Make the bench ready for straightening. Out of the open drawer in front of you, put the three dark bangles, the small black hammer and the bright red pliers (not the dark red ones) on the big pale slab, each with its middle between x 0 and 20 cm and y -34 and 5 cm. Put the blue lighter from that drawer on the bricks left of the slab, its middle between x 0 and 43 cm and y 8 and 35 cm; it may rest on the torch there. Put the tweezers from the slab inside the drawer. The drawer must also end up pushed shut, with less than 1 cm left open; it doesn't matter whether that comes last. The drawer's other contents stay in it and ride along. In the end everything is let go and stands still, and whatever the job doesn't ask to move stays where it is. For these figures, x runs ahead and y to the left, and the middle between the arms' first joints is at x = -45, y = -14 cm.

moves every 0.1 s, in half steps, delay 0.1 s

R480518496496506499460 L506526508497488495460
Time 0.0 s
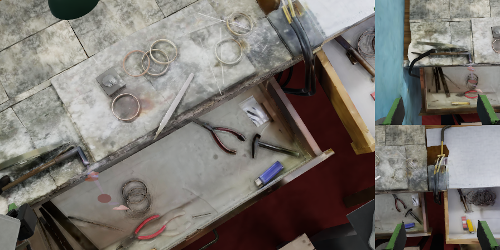C578 R587719352476588542587501549088e647677214 L429718262475587542586500552087e520676142

R461536492494512500460 L512552516497474491460
R441554489490518499460 L518578524494462486460
R424562488489522501460 L520590531494456486460
R418564488489522503473 L517594532492454485465
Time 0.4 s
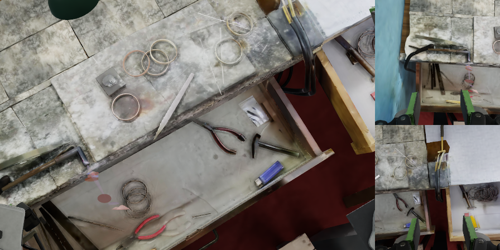C578 R582725350480589540591501542045e645674215 L432726264475590536577497563045e521674145

R417564490489524503485 L516594532494452484472
R417564490489522503500 L514592531494452484488
R417562490489522503500 L514590531494452484500
R417562490488522505500 L516590532494452484500
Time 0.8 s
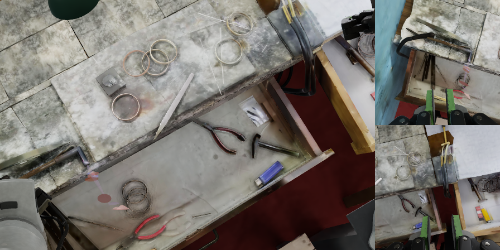C578 R573734348484591537594503533030e640669219 L435739267474593528563494578017e521669153

R417564490488524505500 L517590532494452484500
R418564488488524505500 L517592532494452484500
R416564488488524505500 L517592534494454484500
R414562487488522505500 L517592534495454482500
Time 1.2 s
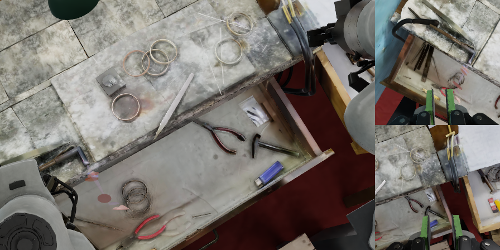C578 R561745345489593534598504520030e633662226 L438753271477596518539493592017e519662165

R414558489486522504500 L519592535495454482500
R413556491486524504500 L520592537496452480500
R410556494486524504500 L522590540496452478500
R411558497486524504500 L520588544497452476500
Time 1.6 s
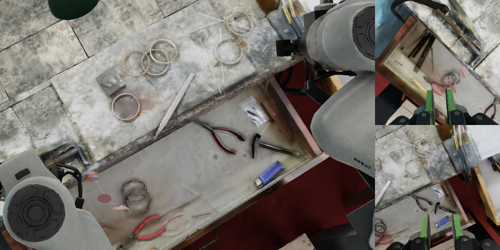C578 R551754342492595530599505509030e626657235 L442768274482598510516493598017e513655177

R413560497486524504500 L522588546497454476500
R415560498486524504500 L522590546497454474500
R415560498486526504500 L524592547496452472500
R415560498486526504500 L527592543496450472500
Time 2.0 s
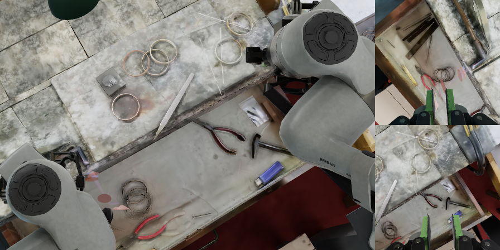C578 R540764340495597525600506498030e617652245 L445780277491600505493495600017e502651191

R415560500486526504500 L527590542496450472500
R415560500487524502500 L530590540497460474500
R414560502487524502500 L533590537498468479500
R414562502487524502500 L536592534501480484500
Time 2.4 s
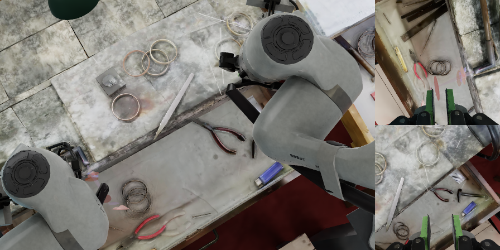C578 R531772338497598520599506486030e609650256 L448792280501600501474499596017e490650202

R412564501487522502500 L538592528502488488500
R413564499487522502500 L537592522500494492500
R411564497486524504500 L539592518
R409564496486524504500 L540592514
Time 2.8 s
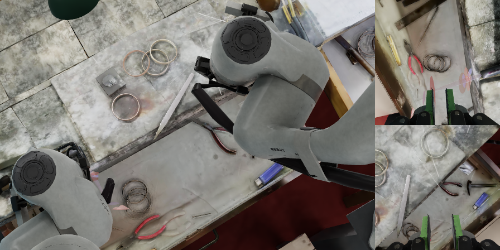C578 R521781336500599515597504475030e602651272 L453805283507600502468500595017e477652213

R409564496486524504500 L542594513
R410566494486524504500 L541594508498498499500
R409566490484524504500 L541594508498498501500
R414564489487522502500 L543594509499498504500
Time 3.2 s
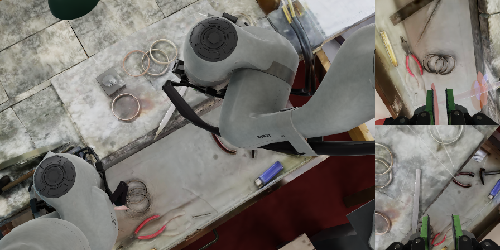C578 R510790334500600509593503464030e596655290 L459818283507600501468501595017e466657223

R419562492487522500500 L543594511498498506500
R432554496490518499500 L541594510498498506500
R444544500492516498500 L539592510498500508500
R463528504497510497500 L526568510
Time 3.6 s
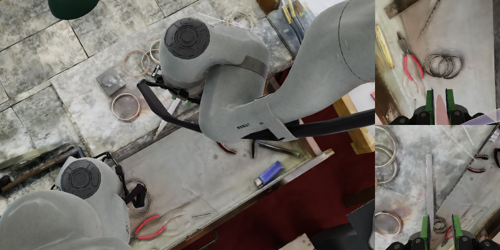C578 R500799332498600501589502454030e590662303 L465831283505600500467501594017e465665237

R473518507499508496500 L521560508
R479510506501506496500 L516552509501500504500
R482508505501506496500 L513546506
R486504506503506497500 L511538505501498504500
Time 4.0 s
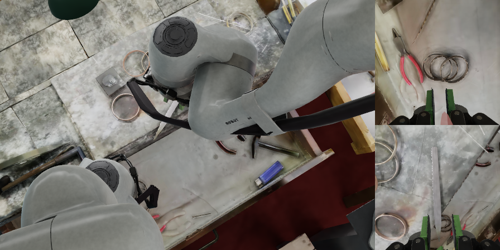C578 R496803331499600499587500451030e586665307 L469840283503600500468502595017e468673248

R490504505 L511534505
R492502506 L511528505
R494500507 L508526507501496504500
R494500507 L509524505501496504500
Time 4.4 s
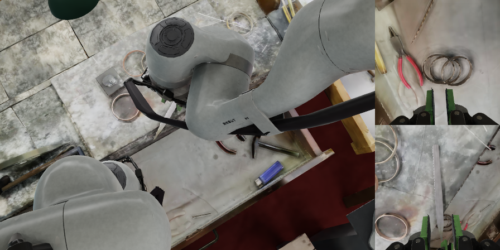C578 R495803331499600498587500450030e585666307 L471845283503600499468502595017e470677252

R496500507 L507522504501496504500
R494500507 L507520504
R497500503 L507520504
L505518506
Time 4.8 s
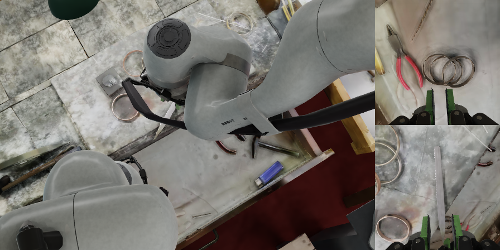C578 R494803332500600500586500449030e585666307 L472848283502600499468501595017e472680255

L503514505
L501508504
L499504504
L499502504
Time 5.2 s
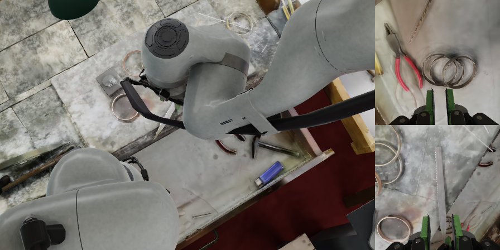C578 R494803332500600500586500449030e585667307 L472850283502600499468501595017e472681256

hold
hold
hold
hold
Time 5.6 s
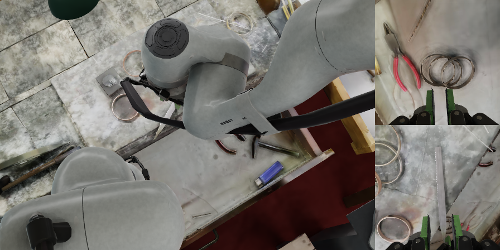C578 R494803332500600500586500449030e585667307 L472850284501600500467501594017e474681257

hold
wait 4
R498522501500496500500 L501524504505500504500
R497546503500494500500 L499546510512500508500
R495564503 L500566508512500508500
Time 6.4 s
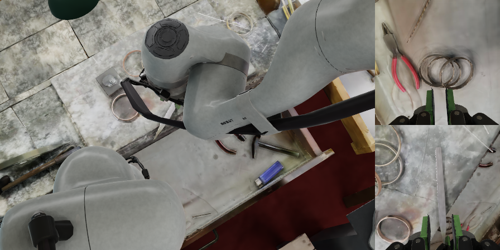C578 R495804332501600500587500450030e584667308 L472850284500600501466499594017e474683258

R489574503 L503578505508502507500
R484568499 L503572503
R484558499 L499562504
R485540500 L497544503
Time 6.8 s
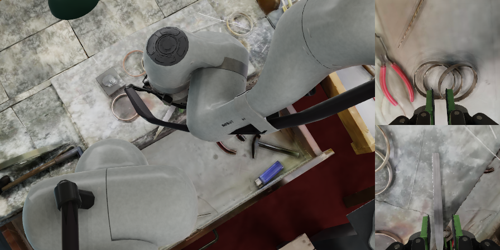C578 R496813332502600500587498452030e581671311 L472860285497600506467493594017e478693265

R487526500 L497528503
R487514500 L498514501
R487506502
R487502502
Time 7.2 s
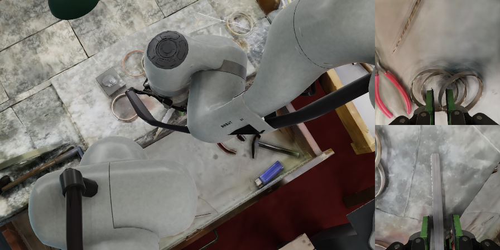C578 R496817332502600499587498452030e579674313 L472865285497600506467493594017e478699267

R489504503
R489504501
R489504501
R492504500499500504470 L500496500499500502483
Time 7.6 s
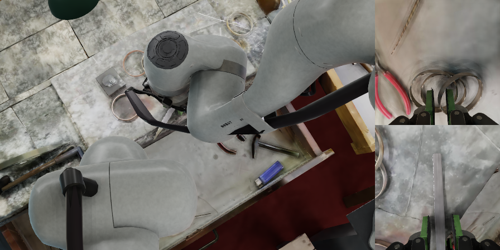C578 R495817332501600500587499451030e579674313 L472865285497600506467493594017e478699267

R494504498499500502470 L500498500499500502483
R498504499499500502472 L502498501500500500485
R501504498500500500487 L502498499500500500494
R501504498500500500488 L501468498500500500494
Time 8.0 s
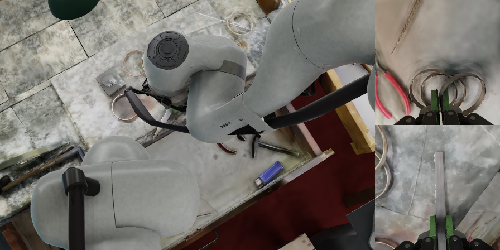C578 R494817332500600500587500451012e579674313 L472865285496600506467493594006e478699267

R501504498500500500488 L501438498500500500494
R501504498500500500488 L501428498
R504474495 L502388492
R507446492 L505358485500502500494
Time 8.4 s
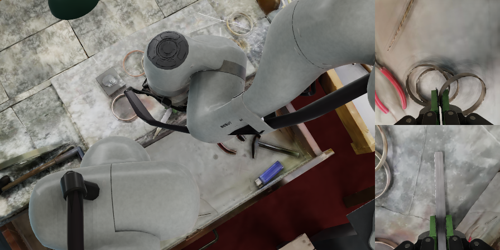C578 R494817332500600500587500451012e579674312 L472861287496600508466491594005e479695265

R510442486500490500490 L504348480
R516442482500482500490 L505348476501502498495
R525448478499474498490 L504358474
R535460481497480495490 L502396473
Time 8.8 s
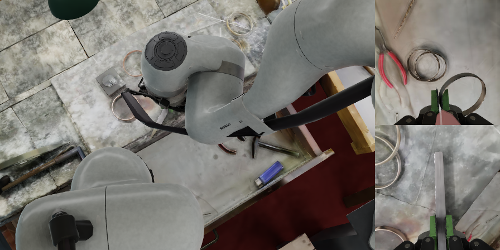C578 R492814332498600501590502456012e579673311 L472844288496599510465489593005e480679255

R542468479497476495490 L499402475500504500495
R545470476499472496490 L498404479
R546470472499468496490 L499396481500506500495
R546470470501464496490 L494386492502506499495
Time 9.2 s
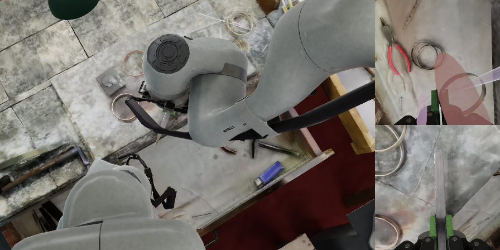C578 R494813329499600501595501469012e581671310 L473830287496599511465489593005e480666241

R547468468503460497490 L492380500504506499495
R545470474503464497490 L489396501
R548470473505458497490 L480408513
R548470473505454497490 L473422527504504499495
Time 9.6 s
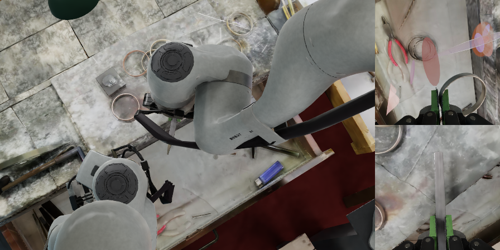C578 R497812325500600500599500486012e582669309 L472816290496599513465487593005e481657228

R551470469505448497490 L464440545504504499495
R553470468506446500490 L456454562504506499495
R553470468506444500490 L453472574502506501495
R555472468507444498490 L451484581
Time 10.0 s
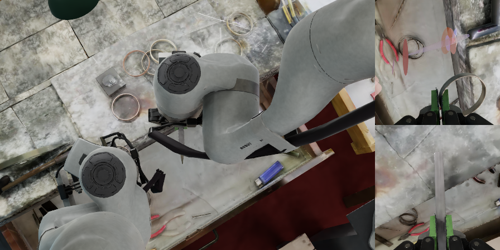C578 R499811320499600501600501508012e584667307 L467809296496599516465484592005e480655223

R557472469507444498490 L452496586502504501495
R555474470509446498490 L448506589
R554476472509446498490 L447514588501506498495
R554478474509446498490 L447518588501506498495
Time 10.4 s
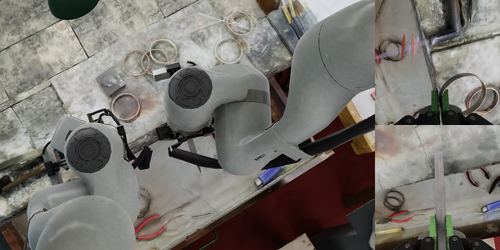C578 R503811315499600502594501534012e586664305 L461806308496598518465482592005e478656225

R553480476509444498490 L448516591501506498495
R552482478509444498490 L448516591
R552484480509444498490 L449514593
R551488482509444498490 L449512593501504498495
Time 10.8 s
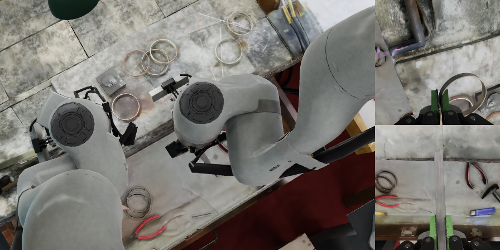C578 R506811310497600502581501558012e588663303 L454807319496598519465480592005e475660233

R549492483511446497490 L448512591
R546496485511446497490 L449512587502506499495
R546502485509448498490 L452512576501506498495
R544508484509452498490 L457510567501506496495
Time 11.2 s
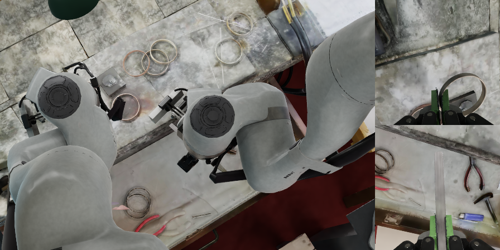C578 R510812306497600504563499577012e589662302 L449808331496598521465479591005e472665239

R544530484509466498490 L466510550
R542552485507480498490 L473508540
R533572487503490497490 L479506527
R521586485 L484504518
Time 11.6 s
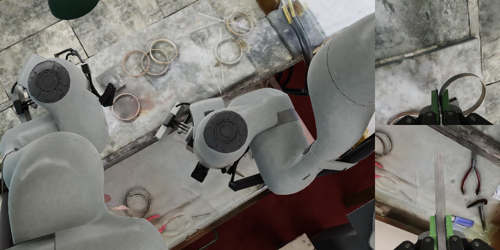C578 R514817304495600507549496587012e587663303 L445808338496598522465478591005e470668243

R511594491 L488502511
R501596498 L489502507
R493596502 L489502507
R490596505 L489502507
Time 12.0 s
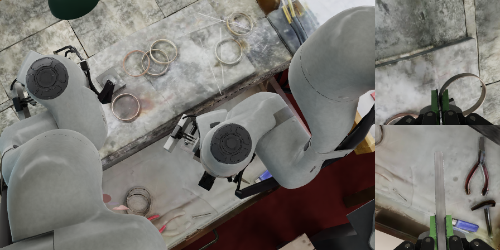C578 R518831302497600506548496588012e578671308 L444809339497598522466479591005e470669243

R488594505 L492502506
R488590505 L497502503
R488564505
R486554506
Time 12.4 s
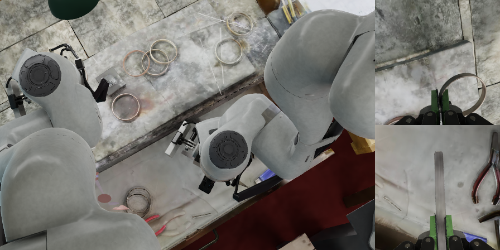C578 R518845301498600506548496588012e568682312 L443809340498598521467479592005e468669244

R485544508
R487538509
R489528507
R489524507
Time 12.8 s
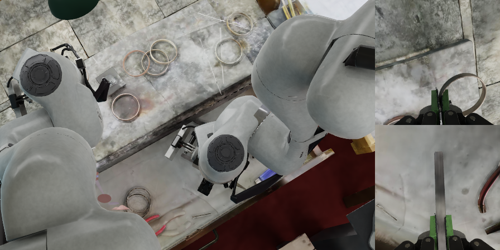C578 R518854301498600506548496588012e563690314 L443809340498598521467479592005e468669244

R488518507
R488514507
R489512507
R490510505
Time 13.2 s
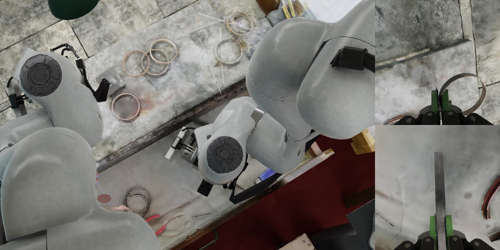C578 R518858302498600505548496588012e561694314 L443809340498598521467479592005e468669244

R490510505
R490510505
R490506505
R490500505
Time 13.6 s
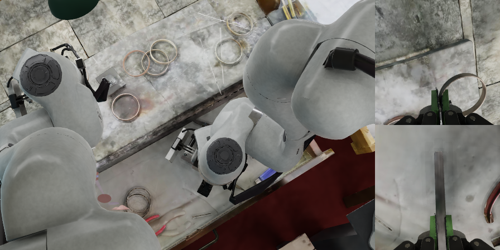C578 R518861301498600506548496588012e560696315 L443809340498598521467479592005e468669244

R490496505
R489492507
R489490507
R492490506
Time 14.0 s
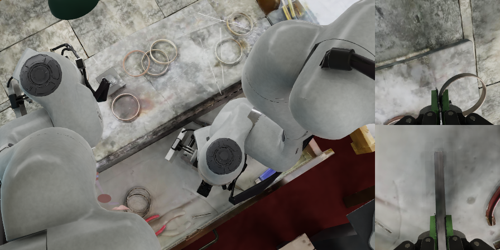C578 R517862302498600505548496588012e559697315 L443809340498598521467479592005e468669244

R494490505
R499492502
R499492502
R501492502
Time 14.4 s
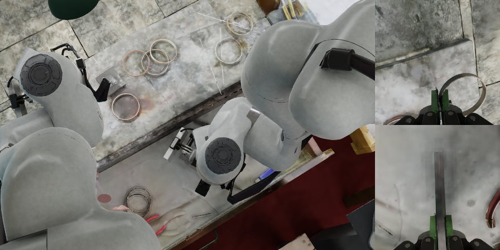C578 R517861302497600506548497588012e559697315 L443809340498598521467479592005e468669244

R501492502
R501492502
R502494501
R504496499
R507498498
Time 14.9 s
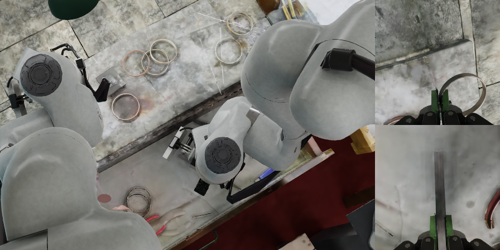C578 R516861302496600506548496588012e559697315 L443809340498598521467479592005e468669244

R507498498
R507498498
R506498500
R504498499
hold
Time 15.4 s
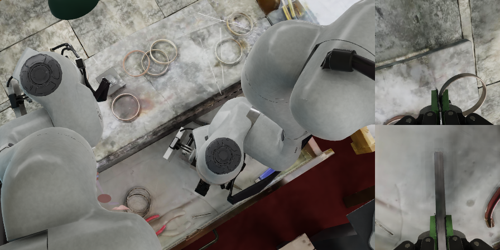C578 R516861302497600506548496588012e559696314 L443809340498598521467479592005e468669244

hold
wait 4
R498518501 L499516504503498503495
R493534502 L498532506505498506495
R491544503 L500542508505498506495
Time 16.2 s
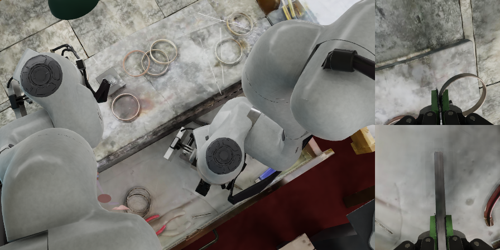C578 R517860302497600506548496587012e559697314 L443809339497598522467478592005e469669244

R487554502 L499550510505498506495
R485556502 L498548514
R483556501 L495544515
R483548501 L495534515
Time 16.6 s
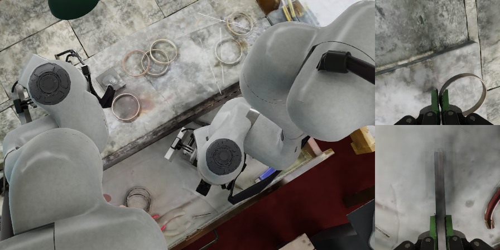C578 R517863303497600507548496587012e559698315 L444813339495597523467477592005e469671246

R485538502 L495526517
R485532502 L495520517
R487528500 L495518517
R487526500499500502514 L495518517503498503514
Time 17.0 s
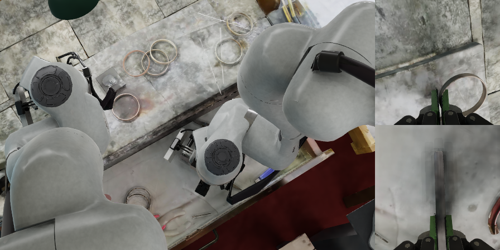C578 R517865303497600506548496587012e558701315 L444814339495597523467477592005e469672247

R487526500499500502512 L495518517503498503511
R495498503499500502512 L499490510502500501511
R503466503 L503460503
R529454515500494500500 L515456477
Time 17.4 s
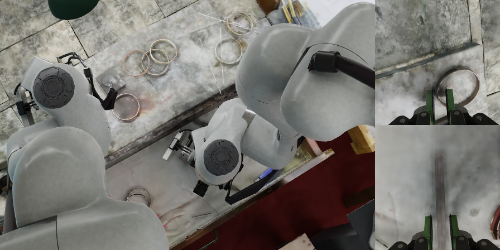C578 R516867303497600507549496587024e558701315 L444815340494597525467475591016e470672247

R555446525500488500500 L528458448496500501500
R581446535501484498500 L544468417494500500500
R597450537499484498500 L552478396492500500500
R604452537496486499500 L552480388494502500500
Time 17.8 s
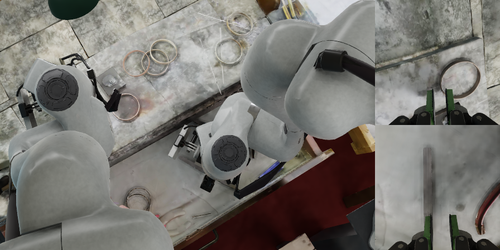C578 R522864308496600509542494591024e560698316 L448812335494597523466476591016e472668244

R603454533496488499500 L550480390
R600456530496488499500 L547480391496502501500
R598458529496488499500 L547482391
R593458525496488499500 L547480393
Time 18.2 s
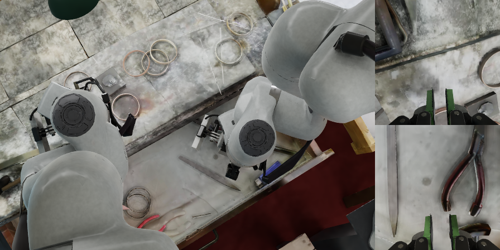C578 R534862314497600508535494593024e566695320 L454813323494598521467478592016e475664239

R589458524496488499500 L548480395498500501500
R578458519498490499500 L548482395496500501500
R566460516498490499500 L550484396
R552462507498492501500 L549494400496502501500
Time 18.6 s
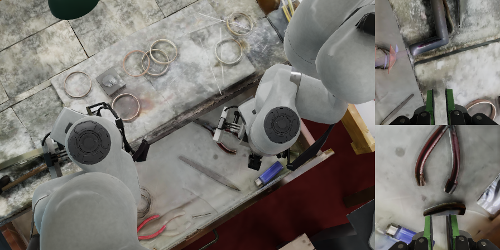C578 R546860319497600508529494595024e572693325 L460813310494598519466480592016e479661234

R541464504498494501500 L546504401
R528466498 L541524410496502501500
R517468492 L537538419
R512470489 L527556437496502499500
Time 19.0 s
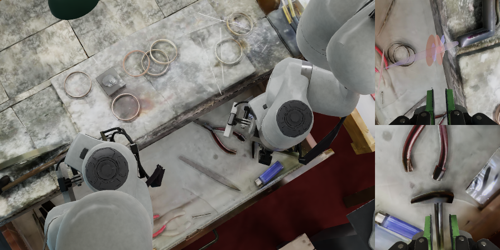C578 R550859321497600508527494596024e576692327 L466816298493598517466482592016e482659232

R510470488 L519574451
R510470488 L514590469496502499500
R509472490 L511602478494502498500
R506480495 L508606488494502498500
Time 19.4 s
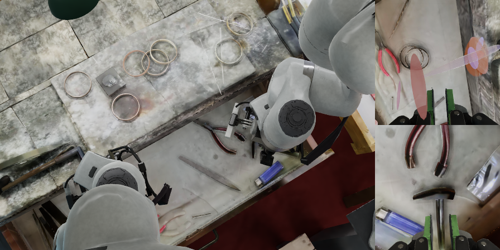C578 R551857320497600507527495596024e577690326 L468827290492599515466483593016e482665241

R502488499 L507604498
L509580505
R498504499 L509570505497500497500
R497508497 L510560503
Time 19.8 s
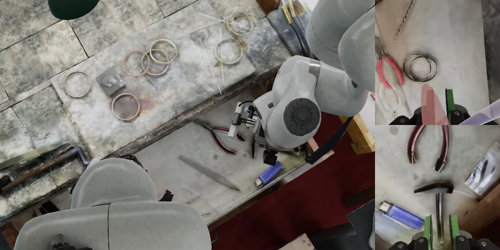C578 R552854320496600507526495596024e579688326 L468839289491599513467485593016e481675252

R497508497 L510552503
R498508499 L512540503
R498508499 L512536502
R500508500 L510532501
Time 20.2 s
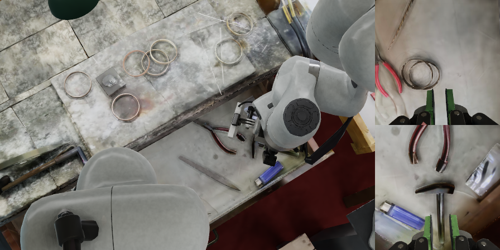C578 R552854320496600506526495596024e579688326 L468846289491599512467485593016e481681257

R500508500 L510528501
R500508500 L511526499499500496500
R500508500 L511524499
R498508499 L513522500
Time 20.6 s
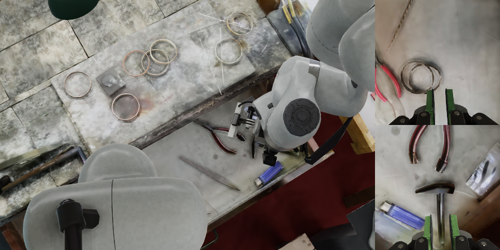C578 R552854320496600506526495596024e579688326 L468849289491599512467486593016e481684260

R498508501 L513522500
R497506503 L513520500
R496504505 L511514499
R496502505 L511510499
